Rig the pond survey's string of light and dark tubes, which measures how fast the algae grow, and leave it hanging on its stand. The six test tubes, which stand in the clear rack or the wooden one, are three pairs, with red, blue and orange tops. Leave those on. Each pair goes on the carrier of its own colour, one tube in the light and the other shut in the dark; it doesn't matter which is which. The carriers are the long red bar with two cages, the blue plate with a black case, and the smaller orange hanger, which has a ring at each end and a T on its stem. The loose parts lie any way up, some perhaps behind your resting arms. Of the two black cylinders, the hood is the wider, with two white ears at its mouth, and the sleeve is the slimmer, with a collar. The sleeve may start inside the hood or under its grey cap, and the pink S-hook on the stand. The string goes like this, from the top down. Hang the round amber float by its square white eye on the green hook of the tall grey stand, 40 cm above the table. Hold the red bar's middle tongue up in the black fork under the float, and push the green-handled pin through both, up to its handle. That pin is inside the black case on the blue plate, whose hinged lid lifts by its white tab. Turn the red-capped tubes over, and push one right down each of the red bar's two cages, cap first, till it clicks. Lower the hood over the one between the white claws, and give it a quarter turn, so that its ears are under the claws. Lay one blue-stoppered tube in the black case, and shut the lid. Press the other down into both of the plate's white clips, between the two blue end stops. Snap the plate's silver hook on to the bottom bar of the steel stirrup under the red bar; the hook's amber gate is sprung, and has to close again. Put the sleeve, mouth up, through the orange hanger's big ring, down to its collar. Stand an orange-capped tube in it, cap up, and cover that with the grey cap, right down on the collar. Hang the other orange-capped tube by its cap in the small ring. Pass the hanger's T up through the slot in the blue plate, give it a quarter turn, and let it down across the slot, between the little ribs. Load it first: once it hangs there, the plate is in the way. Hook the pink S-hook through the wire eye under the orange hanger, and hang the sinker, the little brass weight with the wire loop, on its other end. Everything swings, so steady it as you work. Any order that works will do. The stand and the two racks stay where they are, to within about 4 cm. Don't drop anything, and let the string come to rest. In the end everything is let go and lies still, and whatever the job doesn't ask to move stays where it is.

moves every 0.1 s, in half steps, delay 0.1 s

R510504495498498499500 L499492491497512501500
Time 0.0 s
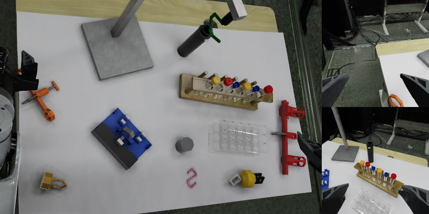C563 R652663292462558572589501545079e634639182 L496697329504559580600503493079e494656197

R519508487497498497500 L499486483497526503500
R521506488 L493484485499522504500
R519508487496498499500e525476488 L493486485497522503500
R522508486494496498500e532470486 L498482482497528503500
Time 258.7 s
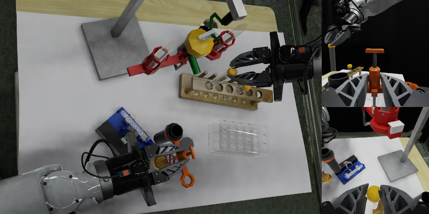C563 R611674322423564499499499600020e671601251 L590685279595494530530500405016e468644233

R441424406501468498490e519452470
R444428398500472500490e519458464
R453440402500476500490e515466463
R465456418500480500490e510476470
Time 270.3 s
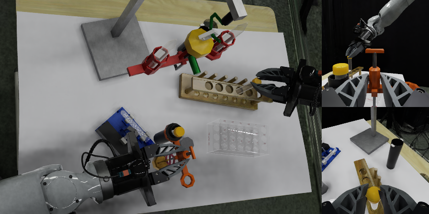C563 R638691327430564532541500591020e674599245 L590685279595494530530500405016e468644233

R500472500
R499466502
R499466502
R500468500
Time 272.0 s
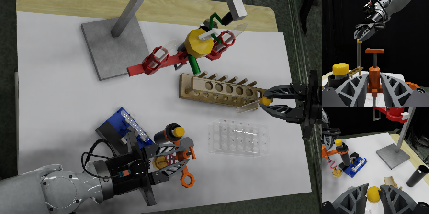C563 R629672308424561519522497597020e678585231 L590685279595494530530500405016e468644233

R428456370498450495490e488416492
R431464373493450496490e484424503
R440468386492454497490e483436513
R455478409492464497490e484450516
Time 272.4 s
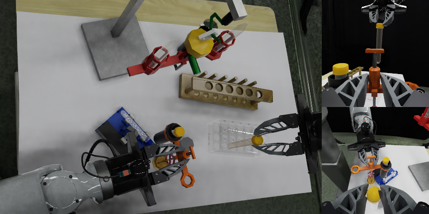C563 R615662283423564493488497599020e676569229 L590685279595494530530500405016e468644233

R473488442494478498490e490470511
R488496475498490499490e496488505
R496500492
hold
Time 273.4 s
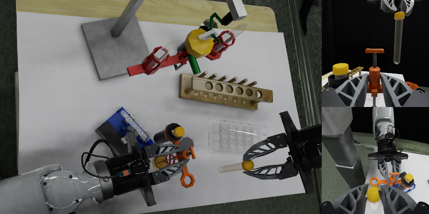C563 R606659270427565478471500596020e674563231 L590685279595494530530500405016e468644233

R472500490
R470500490
R470498490
R472498490
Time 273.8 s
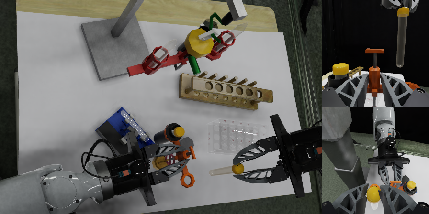C563 R601659268427565478471500596020e674563231 L590685279595494530530500405016e468644233

R471500492
R469500492
R470500490
R472500490
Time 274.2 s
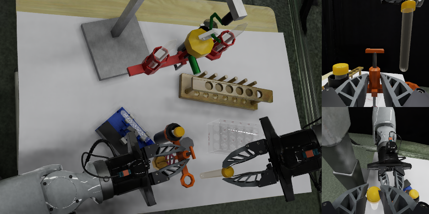C563 R595659267427565478471500596020e675565231 L590685279595494530530500405016e468644233

R474506491
R474512491
R483510494
R492512497
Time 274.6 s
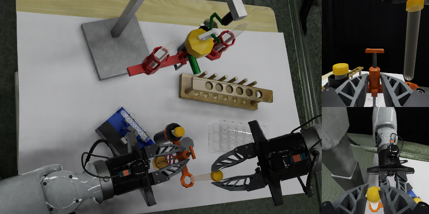C563 R590661265427565478470500596020e676568232 L590685279595494530530500405016e468644233

R497518501
R499524502
R500524500
R500528500
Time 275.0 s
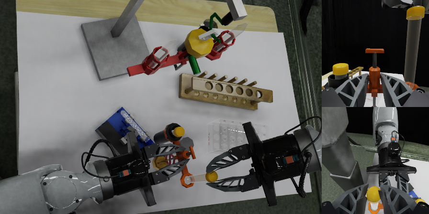C563 R590664265427565477470499595020e677572233 L590685279595494530530500405016e468644233

R498530499
R498530499
R498530499
R500522500
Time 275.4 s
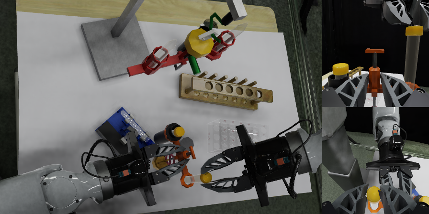C563 R590670265427565477470499595020e677577234 L590685279595494530530500405016e468644233

R498522499
R500526500
R498530499
R500530500
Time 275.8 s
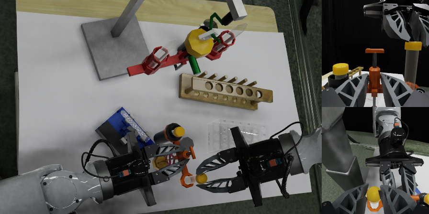C563 R590675265427565478470499595020e678582234 L590685279595494530530500405016e468644233

R498520499
R498522499
R500528500
R501530498
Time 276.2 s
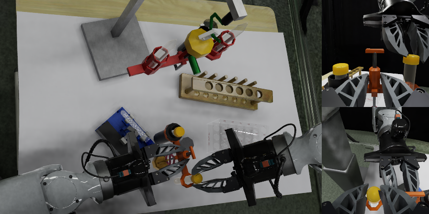C563 R590679265427565478470499595020e678587234 L590685279595494530530500405016e468644233

R499530497
R499520497
R499518497
R501522498
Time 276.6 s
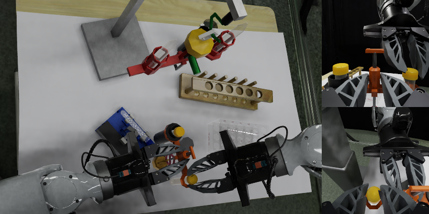C563 R590684265427564478471499596020e678592234 L590685279595494530530500405016e468644233

R499516497
R499506497
hold
R501502498498500499515
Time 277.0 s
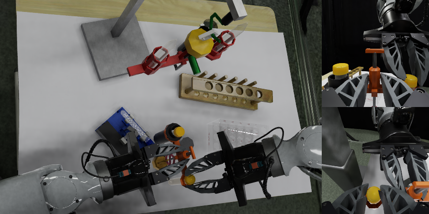C563 R590687265427565478471499596020e677595234 L590685279595494530530500405016e468644233

R501502498498500499515
R500502500500500500512
hold
hold
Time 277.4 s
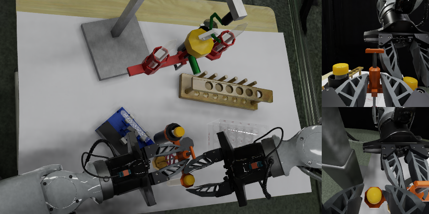C563 R590687265427565477470500596033e677595234 L590685279595494530530500405016e468644233

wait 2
R508492503
R517484506
R523480506
R517484506
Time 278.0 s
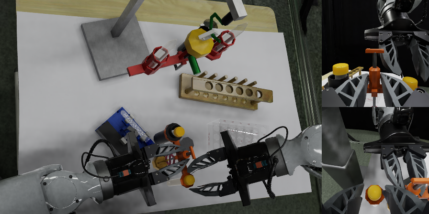C563 R591686265427564477471500596033e678593234 L590685279595494530530500405016e468644233

R517484506
R519482506
R525480508
R519484506
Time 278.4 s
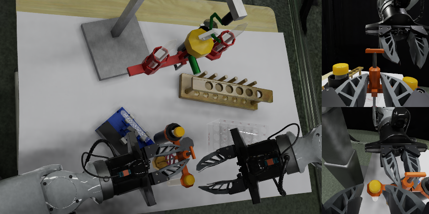C563 R595682266427564477471500596033e678587234 L590685279595494530530500405016e468644233

R511492506
R504498501
hold
hold
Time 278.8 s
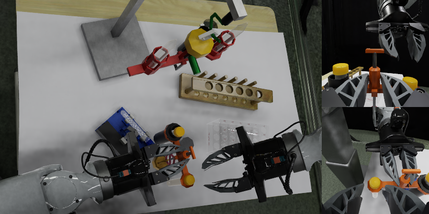C563 R597681267427564477470500596033e678585234 L590685279595494530530500405016e468644233

R505506504501504498500e500498500
R520526509499516496500e500492500
R542552514501528490500e499488502
R566574510501534484500e498482506
R583584503501536477500e497480509
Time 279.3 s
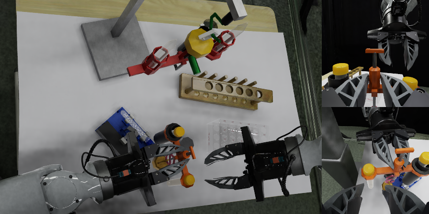C563 R600686270427567487481499598033e678584234 L590685279595494530530500405016e468644233

R597582495502534475500e496480511
R599572489504530476500e496482511
R585556487503522480500e497486509
R556534485500512487500e497492508
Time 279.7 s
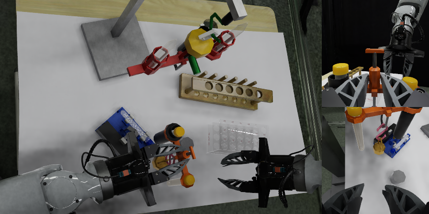C563 R620702271439578509508495600033e677580236 L590685279595494530530500405016e468644233

R524514491500504494500e499496504
R508502496
hold
hold
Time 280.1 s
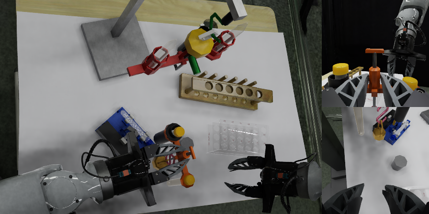C563 R625705270442581511511495599033e677579237 L590685279595494530530500405016e468644233

hold
R490502505503504503500e501508498
R468510514507512511500e503528491
R442520522510524520500e507558479
R425526534514538528500e505582466
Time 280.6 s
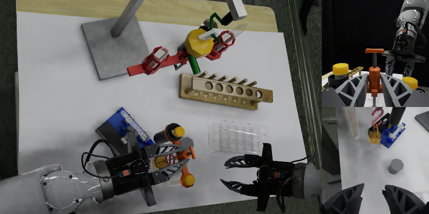C563 R621706272439578517517491598033e677583235 L590685279595494530530500405016e468644233

R421526541514550532500e501598454
R425524546516560535500e491608440
R450528536512568532500e482610424
R475534519505574527500e470602416
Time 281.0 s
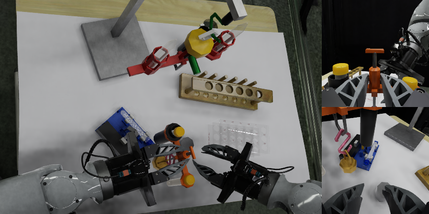C563 R607711282437559550554488583033e676602226 L590685279595494530530500405016e468644233

R496534511502574524500e462590413
R511536498500570519500e456576417
R524536487498562512500e456560426
R522530480497546509500e462540443
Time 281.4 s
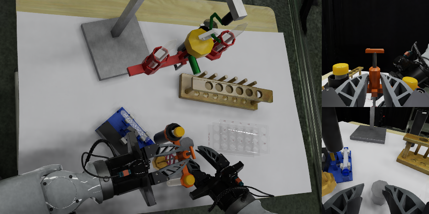C563 R607717285462549578589496545033e670619210 L590685279595494530530500405016e468644233

R516520484496528505500e476522464
R509510492497512501500e491508484
R503502497
hold
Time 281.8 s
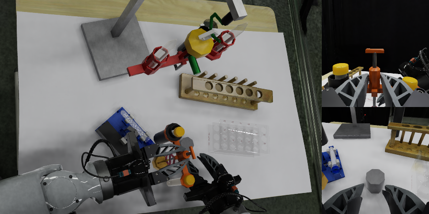C563 R610720283474550583596500529033e665623203 L590685279595494530530500405016e468644233

hold
hold
hold
R497504508500502500511
R495510513500502500511
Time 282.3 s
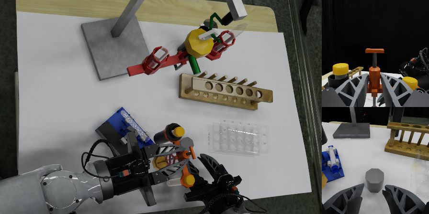C563 R610721283475550583596500529035e665624203 L590685279595494530530500405016e468644233

R495514521500502500514
R492516523500502500509
R492516525500502500505
R492516525500502500500
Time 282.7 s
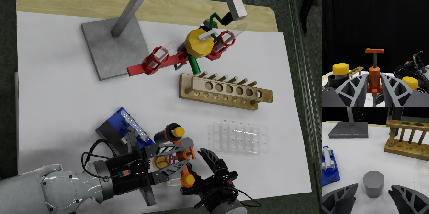C563 R609723286477550583596500527051e663627203 L590685279595494530530500405016e468644233

R491516526
R493512521501502503500
R494512519
R493514521
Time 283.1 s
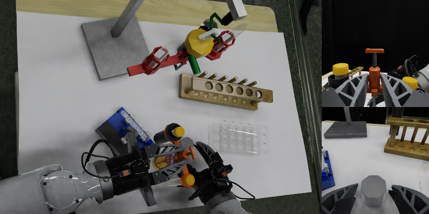C563 R608726291478549584597500526051e660631204 L590685279595494530530500405016e468644233

R495508515
R497502508
hold
hold
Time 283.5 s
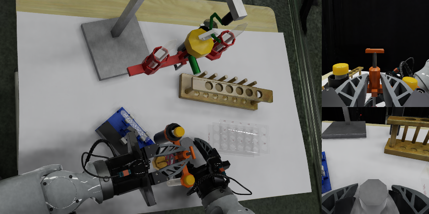C563 R607727293478549584597500525051e658633205 L590685279595494530530500405016e468644233

R498502499498500499460
R498502499498500499460
R498500499500500500462
R500500500500500500466
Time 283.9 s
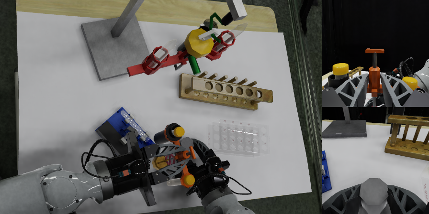C563 R607727293478550584597500525035e659633205 L590685279595494530530500405016e468644233

R500500500500500500466
R500500500500500500466
R500488500
R502476501
R502478501
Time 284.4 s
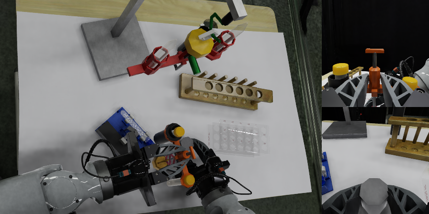C563 R607727293478550584597501525035e659633205 L590685279595494530530500405016e468644233

R506480500
R511476499
R515472501
R513472500
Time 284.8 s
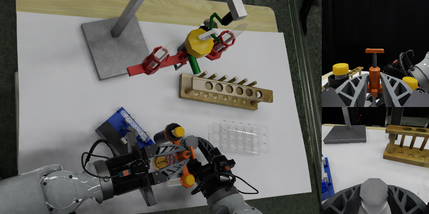C563 R608721293478550584597501525035e662629205 L590685279595494530530500405016e468644233

R509482499
R511482499
R513476500
R514472503
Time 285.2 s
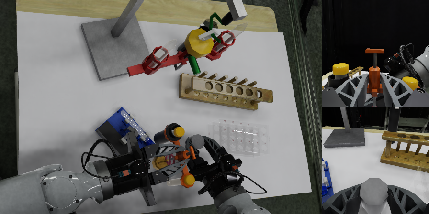C563 R610717293478550584597501525035e665625206 L590685279595494530530500405016e468644233

R513472500
R513478500
R506488500
R502496501
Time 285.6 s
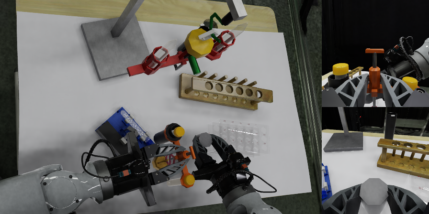C563 R612712294478550584597501525035e668620207 L590685279595494530530500405016e468644233

hold
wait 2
R497488501501486498490
R491478501501472498490
R495478502500474500490
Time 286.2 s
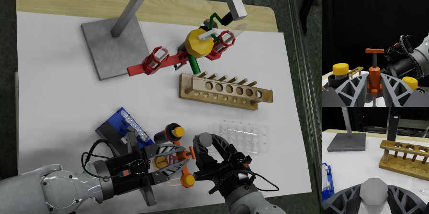C563 R612711293475550583596500529035e669618208 L590685279595494530530500405016e468644233

R493478502500474500490
R489476501500470500490
R493478502501474498490
R493478502501474498490
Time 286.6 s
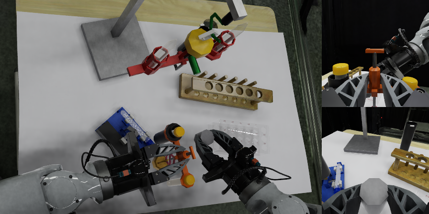C563 R610706294457550575587500549035e675609216 L590685279595494530530500405016e468644233

R489474501500470500490
R494478504502474501490
R494478504502474501490
R492476504501470498490
